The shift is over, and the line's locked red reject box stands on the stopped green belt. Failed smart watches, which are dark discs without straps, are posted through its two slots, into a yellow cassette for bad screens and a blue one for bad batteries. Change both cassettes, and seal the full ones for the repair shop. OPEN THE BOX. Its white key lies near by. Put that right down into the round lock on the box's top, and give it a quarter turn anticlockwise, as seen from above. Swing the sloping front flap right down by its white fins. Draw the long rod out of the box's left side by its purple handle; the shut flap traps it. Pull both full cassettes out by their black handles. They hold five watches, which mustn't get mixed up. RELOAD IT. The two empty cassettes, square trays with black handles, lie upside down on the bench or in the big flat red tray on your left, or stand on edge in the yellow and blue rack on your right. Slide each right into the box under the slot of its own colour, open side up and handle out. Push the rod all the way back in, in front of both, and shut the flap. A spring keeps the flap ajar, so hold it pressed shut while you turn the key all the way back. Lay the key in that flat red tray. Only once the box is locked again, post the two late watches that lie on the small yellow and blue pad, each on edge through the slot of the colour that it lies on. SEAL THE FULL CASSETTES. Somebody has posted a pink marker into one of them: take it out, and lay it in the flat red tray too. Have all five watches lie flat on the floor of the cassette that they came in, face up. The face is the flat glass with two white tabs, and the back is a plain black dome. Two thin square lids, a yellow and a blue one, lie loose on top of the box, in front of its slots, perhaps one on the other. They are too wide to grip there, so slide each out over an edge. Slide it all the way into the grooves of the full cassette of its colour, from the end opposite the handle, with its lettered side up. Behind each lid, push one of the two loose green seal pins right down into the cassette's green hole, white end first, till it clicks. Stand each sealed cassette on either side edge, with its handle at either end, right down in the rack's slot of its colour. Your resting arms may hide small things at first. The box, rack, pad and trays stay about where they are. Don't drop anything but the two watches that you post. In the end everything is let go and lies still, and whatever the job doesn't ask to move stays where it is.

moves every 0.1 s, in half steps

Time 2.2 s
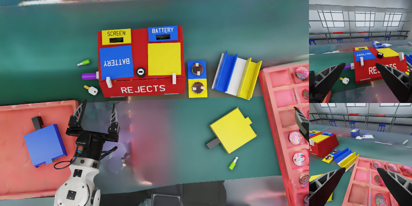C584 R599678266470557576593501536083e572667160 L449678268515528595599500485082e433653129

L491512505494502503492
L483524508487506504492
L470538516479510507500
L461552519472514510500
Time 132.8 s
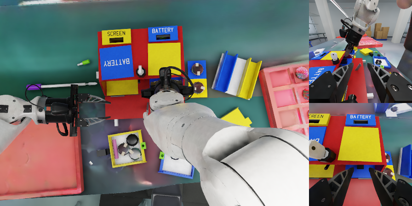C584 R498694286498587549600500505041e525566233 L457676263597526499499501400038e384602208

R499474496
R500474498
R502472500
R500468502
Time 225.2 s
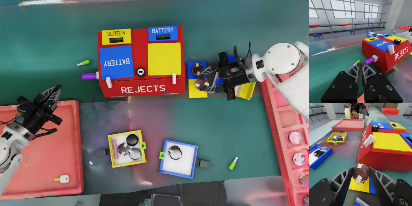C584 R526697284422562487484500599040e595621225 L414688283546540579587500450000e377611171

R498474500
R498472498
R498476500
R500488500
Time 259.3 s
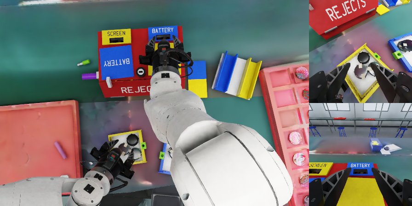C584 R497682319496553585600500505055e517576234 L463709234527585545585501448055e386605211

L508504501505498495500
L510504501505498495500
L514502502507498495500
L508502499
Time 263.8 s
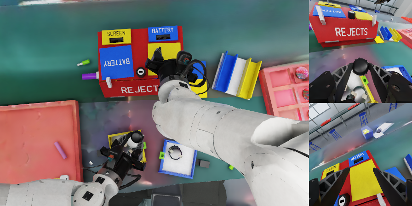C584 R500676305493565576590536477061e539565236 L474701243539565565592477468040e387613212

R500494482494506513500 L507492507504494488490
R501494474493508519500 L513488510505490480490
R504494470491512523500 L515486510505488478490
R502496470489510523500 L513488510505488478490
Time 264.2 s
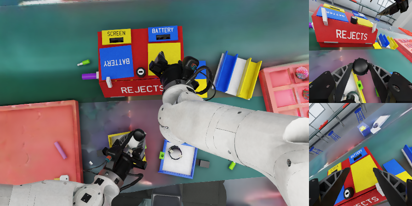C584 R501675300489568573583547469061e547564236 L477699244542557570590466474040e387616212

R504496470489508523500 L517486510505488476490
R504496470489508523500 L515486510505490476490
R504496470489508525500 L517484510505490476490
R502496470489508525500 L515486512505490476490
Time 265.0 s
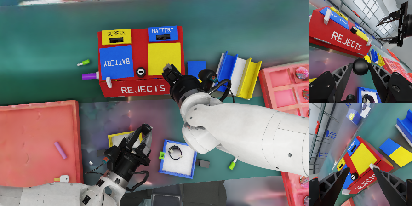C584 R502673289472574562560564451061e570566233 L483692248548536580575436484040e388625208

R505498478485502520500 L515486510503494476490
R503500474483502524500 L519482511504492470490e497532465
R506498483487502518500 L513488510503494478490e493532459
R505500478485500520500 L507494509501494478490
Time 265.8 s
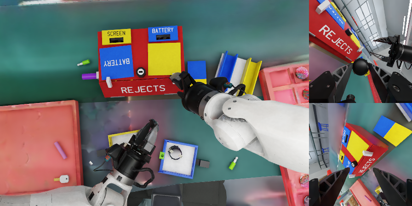C584 R503673280449574543540565436061e587570227 L490685252551514585547413485040e388636197

R508500489484498516500 L511490510503496478490
R508500489486496516500 L513488508503498478490
R505502480479494521500 L517484510502498470490e512534467
R508504489484498516500 L513488510503498476490e511530463
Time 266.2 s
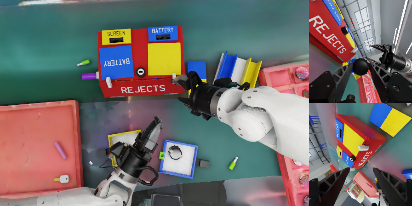C584 R504672276438571532534562429061e592573224 L493682254552502586530406484040e391642192

R507504491484496516500 L509492509503498476490
R504502484477490521500 L515486510504500470490
R509504493482494514500 L511490508503500478490
R507504493484494514500 L511490508503502478490e516526472
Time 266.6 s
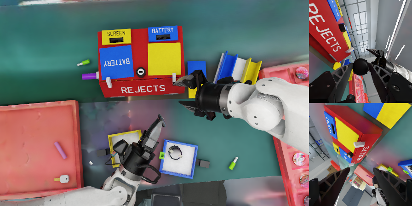C584 R504672273428566519531556423061e595577224 L496679256551491585513403482040e394647188

R502502486481492518500 L515486510504502472490e520532468
R507504491484496514500 L509492509503500478490
R506502489480492515500 L509492509505502480490
R504500486477488519500 L511490510505502478490
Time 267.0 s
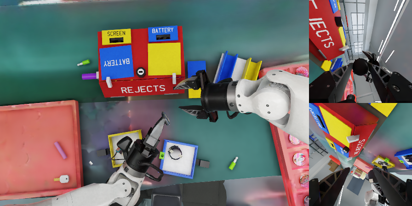C584 R505672270419558505530548417061e596581225 L499676257550479584495402479040e397652185

R505504495484492512500 L507494507502502484490
R503506490482492512500 L503498504501502490490
R502502486480490515500 L503496504503500492490
R503506490482492512500 L504498503501500494490
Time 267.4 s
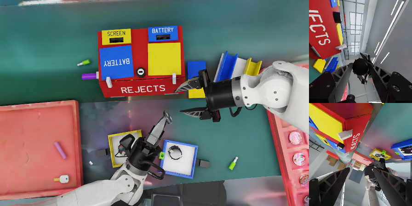C584 R506672267414550492531540413061e594586228 L500675258549474583487403477040e400654184

R503504492484492512500
R501502490484490512500 Le504504488
R503506490485492510500e503542506 Le504504488
R501504494487494508500e508542499
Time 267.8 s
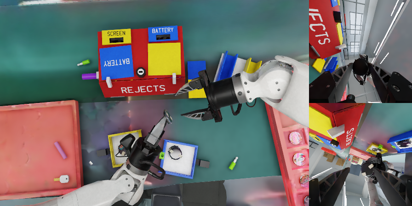C584 R506672265411541481534532412061e593592230 L500675258549474583487403478040e400655183

R503502496487496508500
R501502492487492508500
R501504490487492508500
R501504492487492508500e502544500
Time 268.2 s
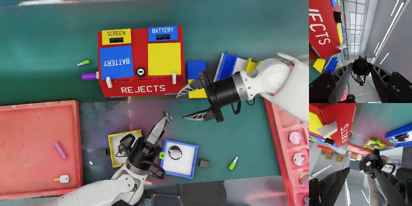C584 R506672263410533472537525411061e592598232 L500675258549474583487403478040e400655183

R503504494489494505500e509542493
R501502496489496507500
R501500494487494508500
R501504492487492508500
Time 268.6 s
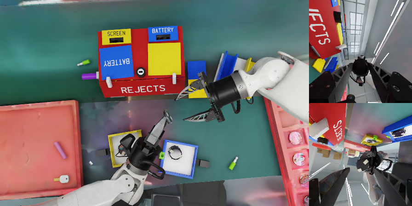C584 R507672262410526465540519410061e592605232 L500675258549474583487403478040e400655183

R501504496493496505500e503534496
R501504496494498503500e507532491
R501500496491496505500
R498500498496498503500
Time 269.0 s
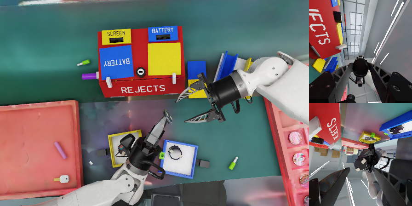C584 R507672261410522461542516411061e591610232 L500675258549474583487403478040e400655183

hold
hold
hold
hold
R492502497500500500493
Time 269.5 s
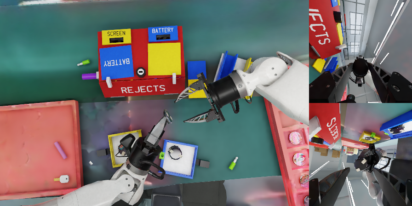C584 R507673261410521462542516411060e591610232 L500675258549474583487403478040e400655183

R487504494500500500493
R485504490498500500495
R485506490
R489504492e505518493
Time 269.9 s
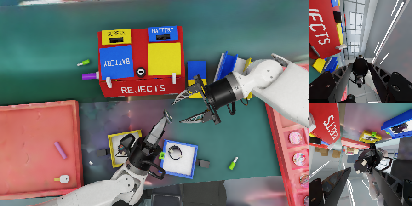C584 R504673259410522462542515410055e591611232 L500675258549474583487403478040e400655183

R489504494e505520491
R488500496
R489502494
R489502494
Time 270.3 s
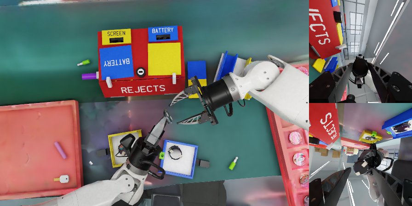C584 R502674259410521462541515410055e592613231 L500675258549474583487403478040e400655183

R489502494
R491504493e503516494
R491504493e503518492
R492500497
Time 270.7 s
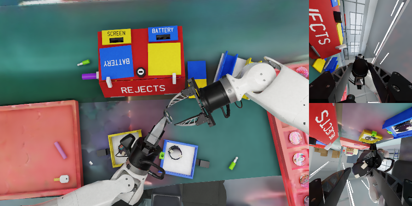C584 R501674258410521462542515410055e592615230 L500675258549474583487403478040e400655183

R492500497
R492502497
R491504495
R489504494
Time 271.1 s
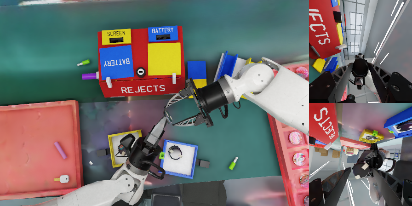C584 R499674257410521462541515410055e592615230 L500675258549474583487403478040e400655183

R489504492
R493502495e503514494
R497502496500500500470e503514492
R500498500500500502470
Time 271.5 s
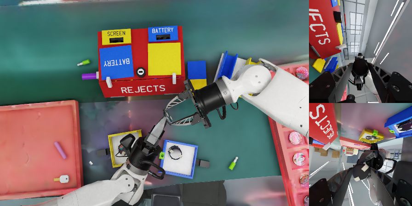C584 R498675257410521462542515410042e592616230 L500675258549474583487403478040e400655183

R500500500500500502483
R500500500500500500486
R500500500500500500486
R500500500500500500486
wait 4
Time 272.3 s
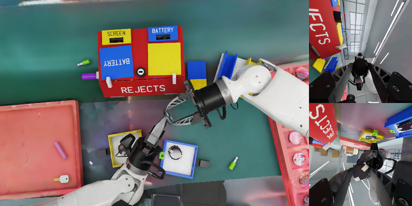C584 R498675257410521462542516410040e592617230 L500675258549474583487403478040e400655183

L500500500500500500516
L500500500500500500516
L500498500500500500512
hold
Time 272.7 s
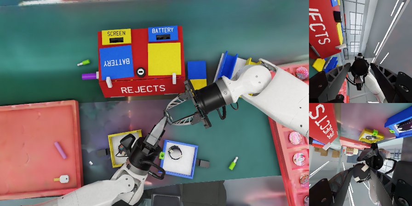C584 R498675257410521462542515410040e592617230 L500675258549474583487403478054e400655182

hold
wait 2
L492504487
L485508476
L484510472
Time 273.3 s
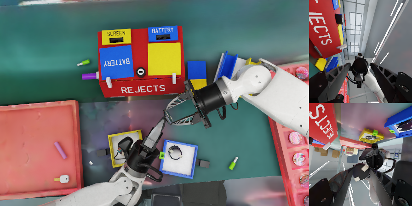C584 R498675257410521462542515410040e592617230 L498675256549474583487404477054e399654181

L487508474
L491506479
L492506483
L492504485
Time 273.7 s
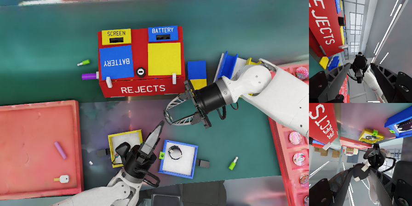C584 R498675257410521462542516410040e592617230 L496677252549474583487403477054e398653179

L495504489
L497504490
L495504489
L494504487
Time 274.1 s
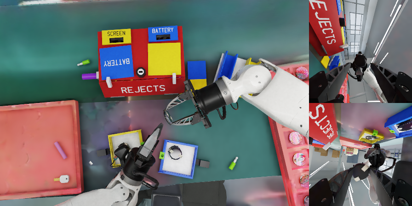C584 R498675257410521462542516410040e592617230 L495677250549474583487404477054e397652178

L495504491
L499502496
hold
hold
L476500501
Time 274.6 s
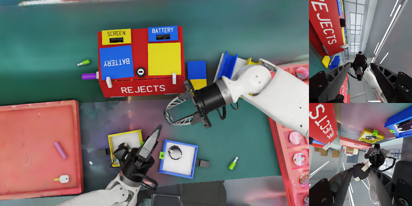C584 R498675257410521462542516410040e592617230 L494677249549474583487403478054e396651178

L453500502
L437498506
L433496505
L428496506
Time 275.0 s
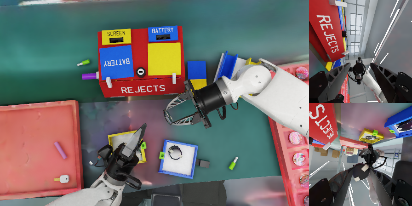C584 R498675257410521462542516410040e592617230 L481677250549474583487403478054e390644177

L455496504
L455496504
L439496504
L427498506
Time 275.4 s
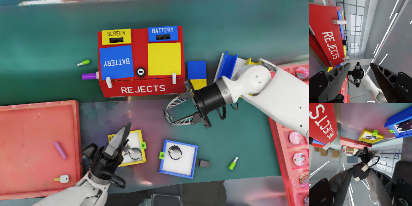C584 R498675257410521462542516410040e592617230 L469677251549474583486403478054e385636176

L453500504
L453500504
L439496506
L426498508
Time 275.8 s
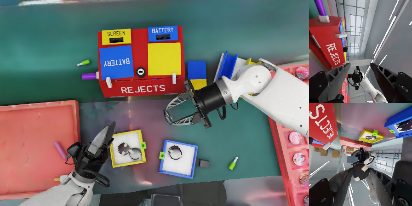C584 R498675257410521462542515410040e592617230 L457676252549474583486403478054e382630177

L455500504
L453500504
L439498506
L428500508
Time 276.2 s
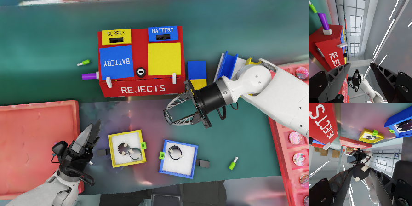C584 R498675257410521462542515410040e592617230 L446676253549474583486403478054e380624177

L451500503
L461500503
L463500503
L463500505
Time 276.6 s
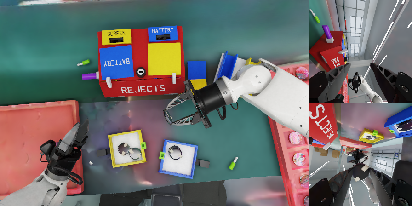C584 R498675257410521462542515410040e592617230 L437676254549474583486403478054e379621177

L469498504
L475498503
L484500502
L486500500
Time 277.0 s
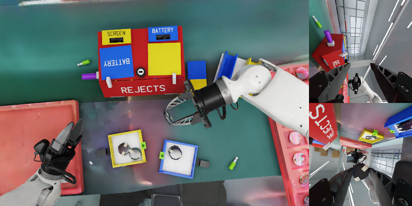C584 R498675257410521462542516410040e592617230 L433675254549474583487403478054e379619177

L486498502
L484500502
L484500502
L486500502
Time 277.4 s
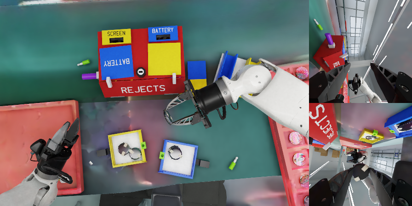C584 R498675257410521462542516410040e592617230 L430676255549474583487403478054e378619177

L492498501
hold
hold
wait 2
R495502495500498498490e496500503
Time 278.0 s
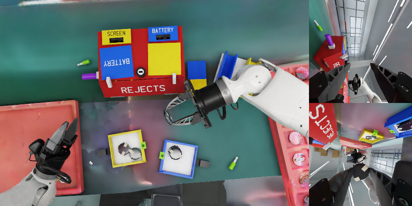C584 R498675257410521462542515410040e591617230 L429675255549474583487403478054e378618177

R478510485499490492490e484498512
R458518468498482484490e469496524
R442526454501474474490e457490533
R435536443507470467490e444486539
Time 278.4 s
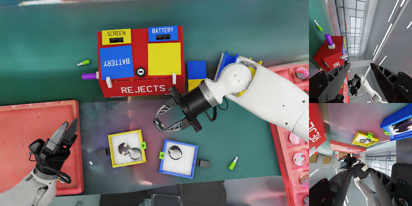C584 R489680249421534450556508417040e585615235 L429675255549474583487403478054e378618177

R432542434511466461490e432480543
R439550431518462456490e421476544
R448554436527462451490e412472541
R457556448535464452490e406468536
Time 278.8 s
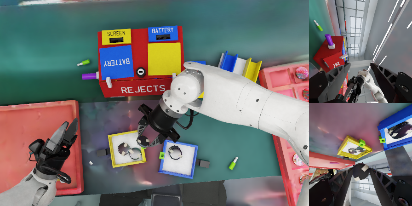C584 R478692236452565441575497435040e568611243 L429675255549474583487403478054e378618177

R467556461544464456490e401464529
R473552478550466458490e400464521
R477542493553470465490e404464511
R475532507556472471490e409464504
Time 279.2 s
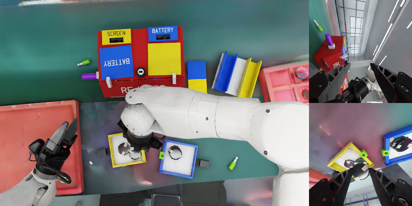C584 R473702233486592464587494451040e549604247 L429675255549474583487403478054e378618177

R476522515553474479490e418468497
R474512517548478486490e428472494
R478506517542482489490e441476492
R482502514531486494490e457484492
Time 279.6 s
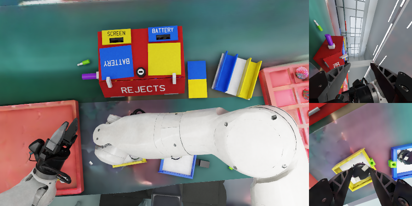C584 R468705237499600495593499463040e535599246 L429675255549474583487403478054e378618177

R489500509518492498490e476490495
R495500505506498499490e490496499
hold
hold
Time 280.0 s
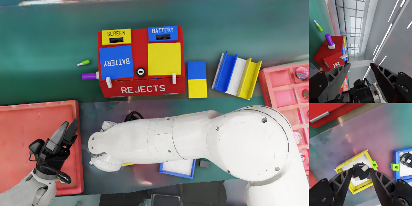C584 R467705238500600500593500464040e533598245 L429675255549474583487403478054e378618177

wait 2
R500504498
R500508500
R500512500
R500512500
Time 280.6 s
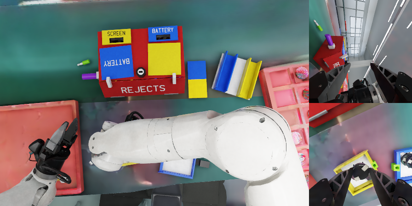C584 R467706238500600500593500464040e532599245 L429675255549474583487403478054e378618177

R500512500
R500510502e490494497
R500510502e490494497
R499510504
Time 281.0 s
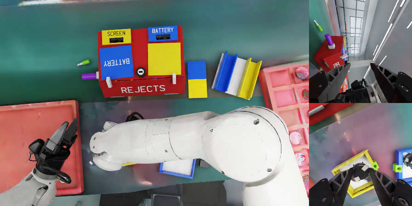C584 R467708238500600500593500464040e531599245 L429675255549474583487403478054e378618177

R499510504
R500510500
R500510500
R498510500
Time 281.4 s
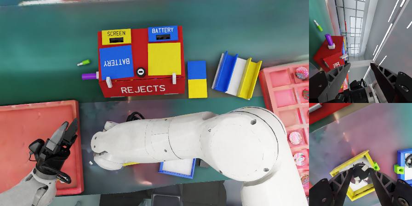C584 R467710238500600500593500464040e531600245 L429675255549474583487403478054e378618177

R498506502
hold
hold
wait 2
R500504500
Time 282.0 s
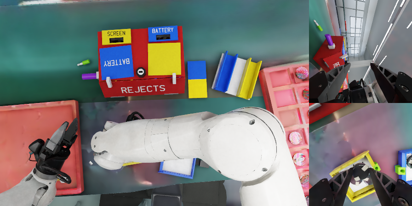C584 R467711238500600500593500464040e530600245 L429675255549474583487403478054e378618177

R500508500
R500510500
R500510500
R500510500
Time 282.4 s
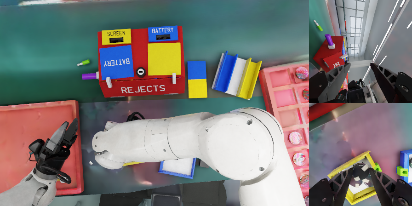C584 R467713238500600500593500464040e530601245 L429675255549474583487403478054e378618177

R500510500
R502510500
R502510500
R500510500
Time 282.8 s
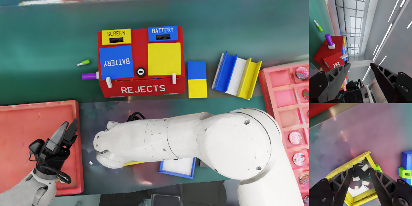C584 R467715238500600500593500464040e530603244 L429675255549474583487403478054e378618177

R500510500
R500510500
R500508500
hold
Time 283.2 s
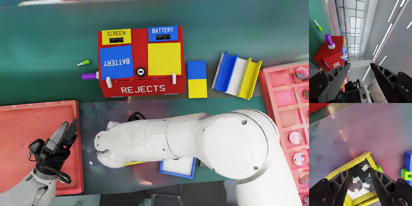C584 R467716238500600500593500464040e529604244 L429675255549474583487403478054e378618177

hold
hold
hold
R500500500502498500514
R500500500502498500509
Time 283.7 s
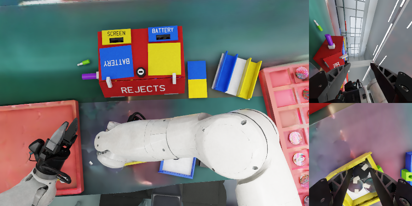C584 R467716238500600500594500465046e529604244 L429675255549474583487403478054e378618177

R500500498500500500505
R502498500
R502498500
R500500502
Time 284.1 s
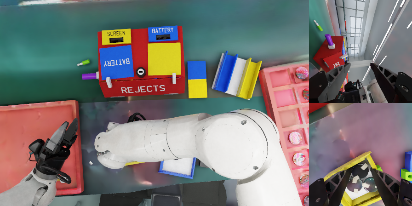C584 R467716238500600500594500465048e529603244 L429675255549474583487403478054e378618177

R500488502
R500476500
R500468500
R500476500
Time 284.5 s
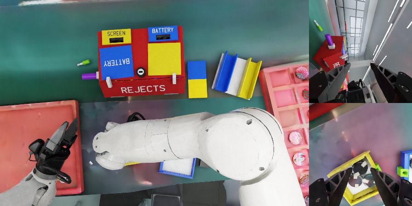C584 R467712238500600501594500465048e530601245 L429675255549474583487403478054e378618177

R500476500
R502474500
R500482502
R500494500
